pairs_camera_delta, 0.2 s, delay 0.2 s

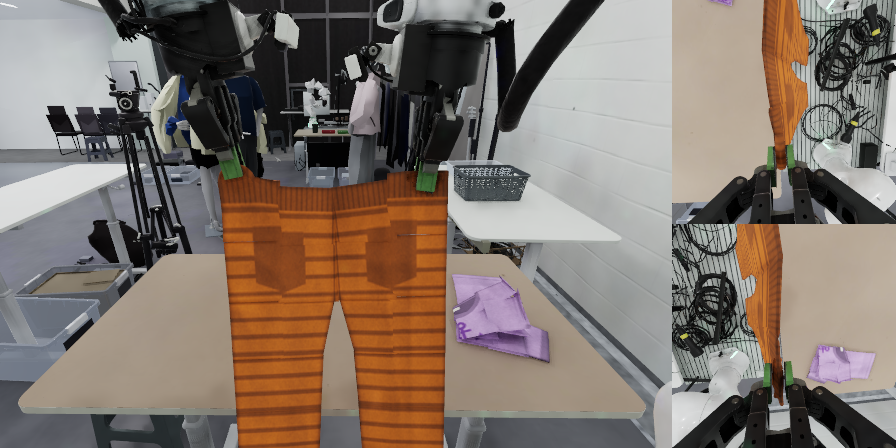R 115 -59 428, -7 92 39, 4 -39 92, 13. L -132 -74 421, 18 90 40, 3 41 -91, 11. Camera 563, -1 -92 -40

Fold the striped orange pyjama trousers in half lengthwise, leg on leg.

R: position x=+1 y=+38 z=+158 rotation rx=+0.4 ry=-0.2 rz=+0.1 grip=-12 | L: position x=+3 y=+36 z=+158 rotation rx=+0.3 ry=+0.1 rz=-0.1 grip=-11
